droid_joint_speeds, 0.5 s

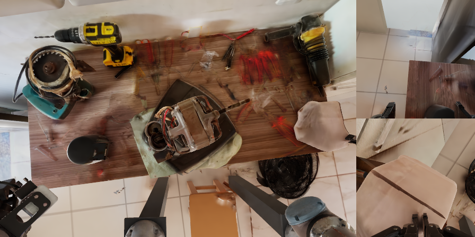R joints 32 -95 139 -132 -71 175, 364 -475 67, 26 20 -95, -75 -58 -33, 9. L joints 84 -130 122 -82 -64 75, 240 530 311, 5 42 -90, 98 14 12, 87. Camera 389 170 745, 10 -1 -99, -3 -100 0

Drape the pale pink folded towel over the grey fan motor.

[-0.25, -0.14, -0.17, 0.73, 0.42, -0.55, 1.00, 0.00, 0.00, 0.00, 0.00, 0.00, 0.00, 0.00]
